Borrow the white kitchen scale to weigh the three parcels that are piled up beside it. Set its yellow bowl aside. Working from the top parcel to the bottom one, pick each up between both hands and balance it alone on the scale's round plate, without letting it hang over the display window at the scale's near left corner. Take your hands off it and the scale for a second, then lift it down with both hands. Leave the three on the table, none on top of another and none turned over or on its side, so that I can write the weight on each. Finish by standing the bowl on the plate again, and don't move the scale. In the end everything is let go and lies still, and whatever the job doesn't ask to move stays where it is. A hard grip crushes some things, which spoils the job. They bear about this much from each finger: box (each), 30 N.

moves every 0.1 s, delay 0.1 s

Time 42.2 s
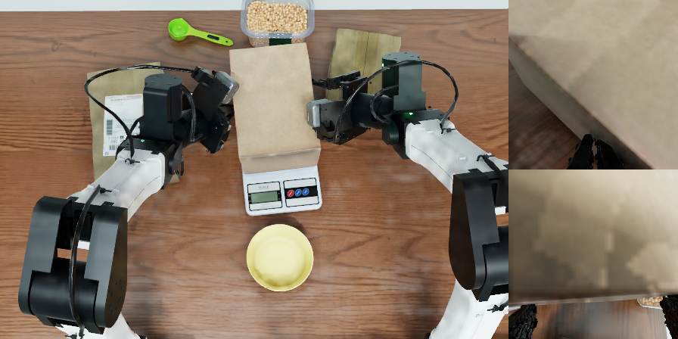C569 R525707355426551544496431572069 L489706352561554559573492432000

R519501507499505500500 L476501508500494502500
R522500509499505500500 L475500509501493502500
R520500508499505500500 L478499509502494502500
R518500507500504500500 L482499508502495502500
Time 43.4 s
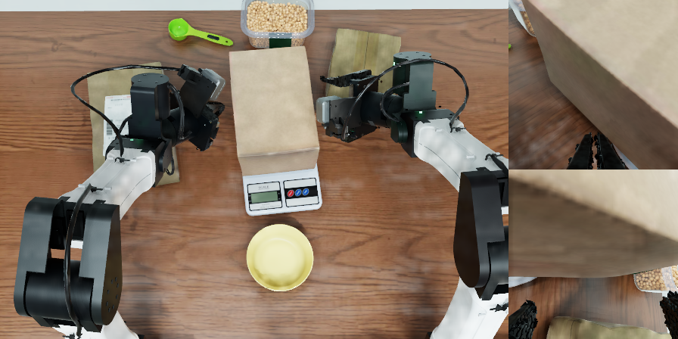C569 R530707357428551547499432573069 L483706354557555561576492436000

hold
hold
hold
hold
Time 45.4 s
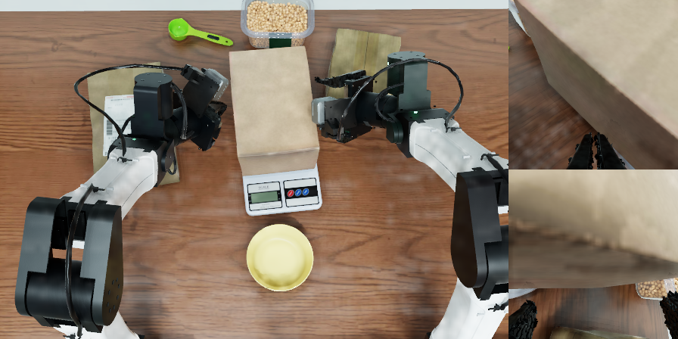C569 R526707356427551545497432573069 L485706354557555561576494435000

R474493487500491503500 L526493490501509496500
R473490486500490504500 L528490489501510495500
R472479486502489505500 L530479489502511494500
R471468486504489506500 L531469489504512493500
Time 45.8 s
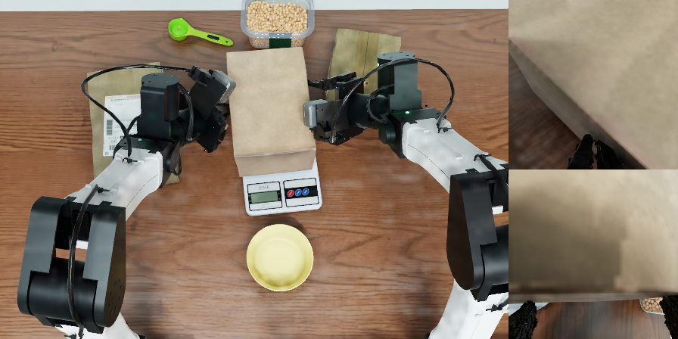C569 R523707355426552543495432574069 L487706353558555559574493433000

R471458486505489506500 L531459489505512493500
R472450485505489506500 L530451488505512493500
R472450484505489506500 L530455489504511493500
R472454484505489506500 L530461490504511493500
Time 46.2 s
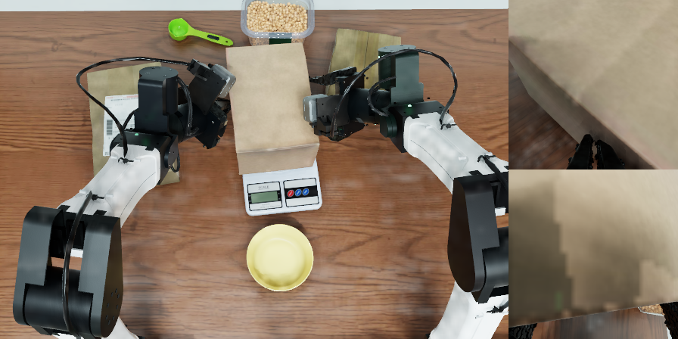C569 R523702355426552542495433574069 L487700353559555559574493433000

R472465483505489506500 L530472489503511493500
R472472482504489506500 L530480488502512493500
R472475481504489506500 L530482488502512493500
R472475481504489506500 L530482488502512493500
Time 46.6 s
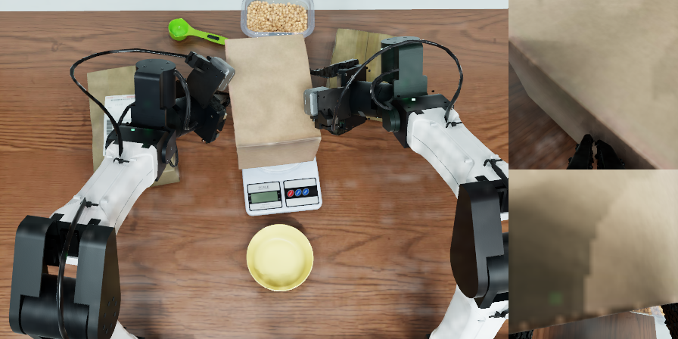C569 R523699356426552542496433574069 L487696353558555560574494433000

R472474481504488506500 L530482488502512493500
R472474481504488506500 L530482488503512493500
R472474481505488506500 L530483488503512493500
R472474481505488506500 L530483488503512493500
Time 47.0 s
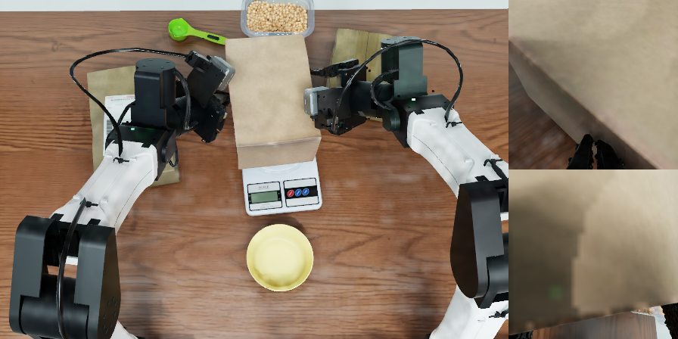C569 R523698356426552542496433574069 L487696353558555560574494433000

R480471476504490506500 L536481483502514492500
R487468472505492506500 L541480479501516492500
R500463465504495505500 L553472474502519491500
R510461462504498505500 L562465470502522491500
R520460459504501505500 L573462466501525492500
R526461457504503505500 L578463463500526492500
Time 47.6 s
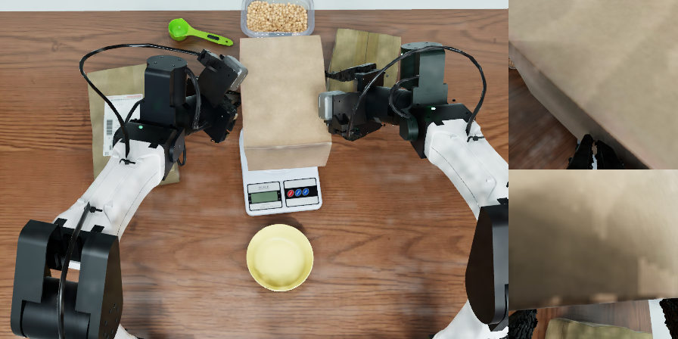C569 R530693351428551547500432573069 L495692351563554556569493428000

R530464454503505505500 L583474461498528493500
R530466453503505505500 L584484459496528494500
R530471452503505505500 L586490457495529494500
R530477452503505505500 L586497455494530495500
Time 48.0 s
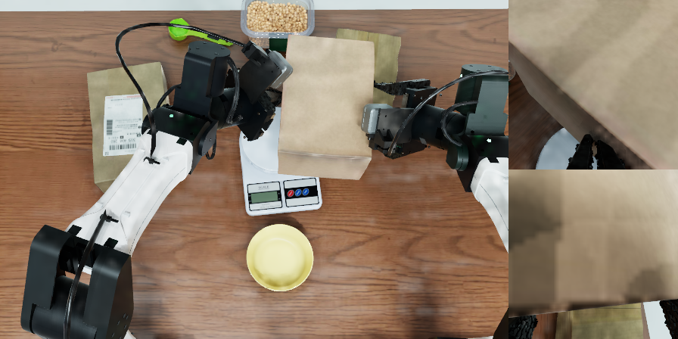C569 R548684340437550559512431572069 L513683346572554545557493418000

R529484452504506505500 L586503451494531495500
R528487453505506505500 L585505449495532495500
R527496453505507505500 L584514446494533495500
R525503455505508505500 L583520444494534495500
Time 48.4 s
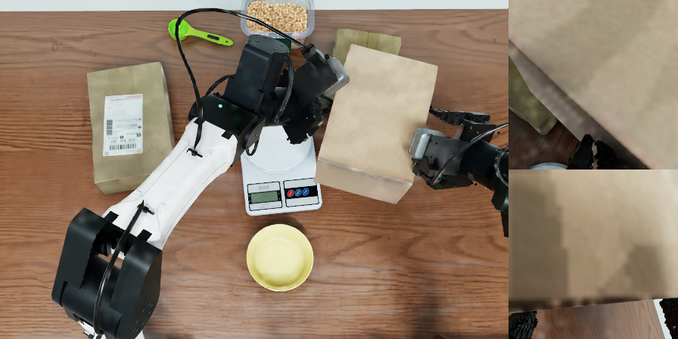C569 R567682327450551570526432568069 L534681340579554530540493409000

R521517458505509504500 L578533443494534495500
R517526462505509504500 L574541442494535495500
R511535468505509504500 L565551444494534494500
R506540473505509504500 L559555446494533494500
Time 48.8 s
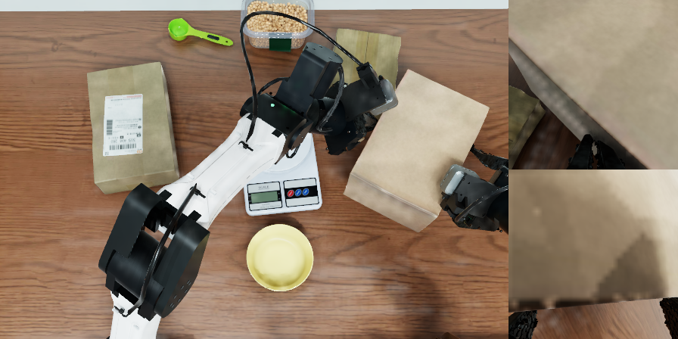C569 R582691314468551580541431560069 L553690335583554513519493402000

R497545478502506505500 L547556447493531495500
R491549482499505507500 L541554448492529495500
R487541488499502507500 L532547449492525494500
R485535490499500508500 L527542448492522494500
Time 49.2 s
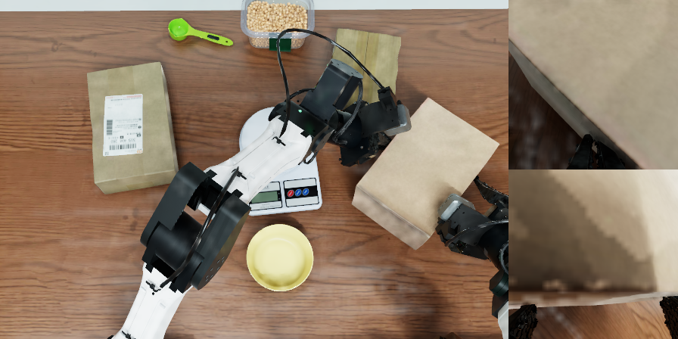C569 R587707308480550584548430553069 L561707333584555499504492400000

R484525492500498507500 L523534447491520495500
R483519493500496507500 L519532446490518497500
R483511495500495505500 L518525447490517497500
R483505496502495504500 L518519448490516496500
